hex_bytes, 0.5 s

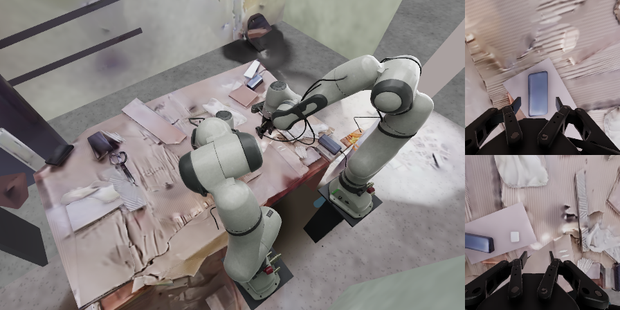R 176 1016 817, -4 100 5, 87 1 48, 55. L -49 1069 703, -4 100 6, -30 -7 95, 81. Camera 1154, 0 83 56, 100 0 0

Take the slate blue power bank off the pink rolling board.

80080080080080080060B7EF7E0886800800800149
